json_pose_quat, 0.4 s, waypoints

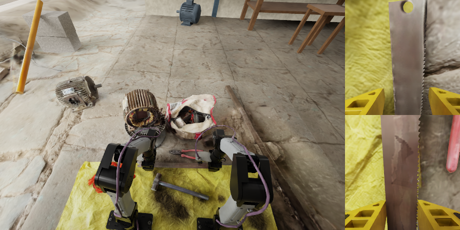R 279 -182 29, -4 11 -99, 100 0 -4, 30. L 275 156 0, -1 0 -100, 100 1 -1, 43. Camera -69 17 828, 66 3 -75, 7 -100 2
{"right": {"position": [0.279, -0.182, 0.029], "rotation": [0.052, -0.706, -0.705, -0.023], "gripper": 0.030}, "left": {"position": [0.275, 0.156, 0.000], "rotation": [0.005, -0.702, -0.712, 0.003], "gripper": 0.043}}

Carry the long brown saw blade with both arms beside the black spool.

{"right": {"gripper": 0.020}, "left": {"position": [0.277, 0.155, -0.006], "rotation": [0.002, -0.702, -0.713, 0.006], "gripper": 0.033}}
